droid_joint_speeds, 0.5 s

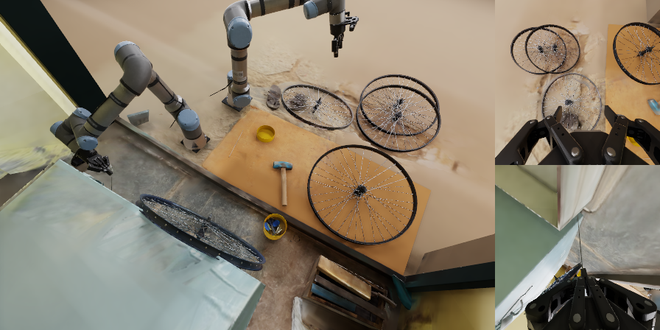R joints -200 -109 -100 -89 142 16, -94 -714 199, 84 -1 -54, -34 76 -55, 2. L joints -41 -90 -83 -81 78 37, 510 518 438, 34 6 -94, 17 -99 0, 87. Camera 808 -764 1251, -30 41 -86, 81 59 0

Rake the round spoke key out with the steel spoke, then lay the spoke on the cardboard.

[-0.11, 0.21, -0.17, -0.16, -0.06, -0.15, 1.00, 0.00, 0.00, 0.00, 0.00, 0.00, 0.00, 0.00]
